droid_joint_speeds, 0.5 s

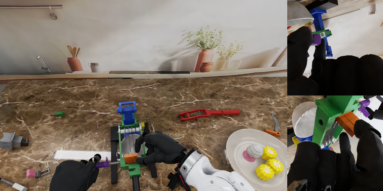R joints -98 -68 66 -106 -32 -6 13, 371 8 143, -15 97 -18, -97 -11 22, 19, tips 8 -134 197, 17 -156 186, -25 -133 94, -8 -135 88, 8 -125 80. L joints 114 -55 -62 -100 76 19 43, 354 130 103, 51 -64 -57, 80 11 59, 13, tips 0 138 196, 5 154 185, -23 131 94, -13 128 84, 4 124 76. Camera 160 -10 625, 69 0 -73, 0 -100 0

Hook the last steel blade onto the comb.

[-0.03, 0.11, 0.14, -0.15, 0.13, 0.03, 0.11, 0.77, 0.000, 0.000, 0.000, 0.000, 0.000, 0.000, 0.000, 0.000, 0.000, 0.000, 0.000, 0.000, 0.000, 0.000, 0.000, 0.00, 0.00, 0.00, 0.00, 0.00, 0.00, 0.00, 1.00, 0.000, 0.000, 0.000, 0.000, 0.000, 0.000, 0.000, 0.000, 0.000, 0.000, 0.000, 0.000, 0.000, 0.000, 0.000]
